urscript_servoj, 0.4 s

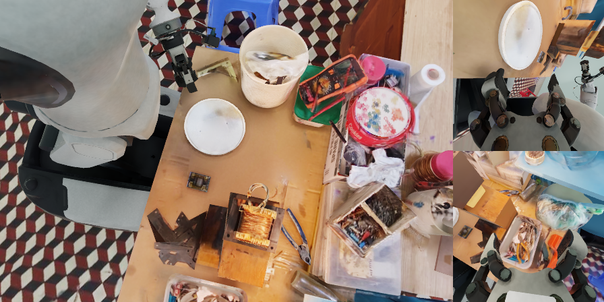R joints -129 -65 130 -103 -63 -49 13, 257 -449 222, 76 31 -57, 38 -93 0, 121. L joints 123 -44 -53 -102 -1 -10 -2, 93 132 104, 44 -64 -63, 36 -52 78, 83. Camera 256 -229 848, -4 25 -97, 99 17 0
servoj([-2.2520, -1.1412, 2.2754, -1.7993, -1.0912, -0.8524, 0.2189]) # right
rq_move(0) # right
servoj([2.1532, -0.7677, -0.9334, -1.7855, -0.0158, -0.1716, -0.0287]) # left
rq_move(79) # left

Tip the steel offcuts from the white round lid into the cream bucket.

servoj([2.1633, -0.7600, -0.9370, -1.7981, -0.0158, -0.1688, -0.0239]) # left
rq_move(76) # left
